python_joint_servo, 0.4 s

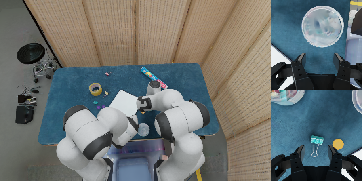R joints 32 13 -15 -143 8 155 115, 455 -119 63, 0 0 -100, -51 86 0, 48. L joints -33 5 -16 -160 -91 172 75, 270 11 44, 6 -30 -95, -98 -21 1, 55. Camera -94 -7 1252, 50 1 -87, 3 -100 1
right.servo_j([0.566, 0.222, -0.263, -2.491, 0.135, 2.706, 2.010])
right.gripper.move(0.048)
left.servo_j([-0.573, 0.079, -0.278, -2.794, -1.596, 3.006, 1.301])
left.gripper.move(0.055)

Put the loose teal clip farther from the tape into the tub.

right.servo_j([0.567, 0.222, -0.263, -2.498, 0.128, 2.709, 2.012])
